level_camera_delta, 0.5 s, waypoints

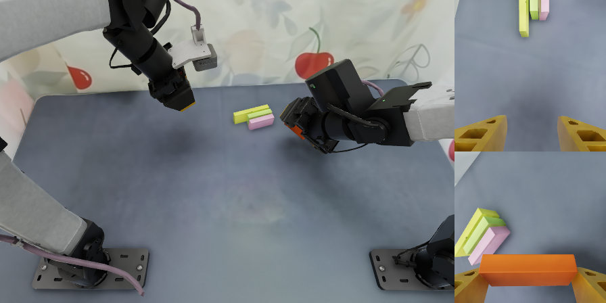R 163 478 388, -22 77 60, 78 51 -37, 60. L -84 398 408, 42 90 14, 31 0 -95, 37. Camera 542, 0 83 56, 100 0 0

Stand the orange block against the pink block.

R455500505559454450490 L501499499500500500501
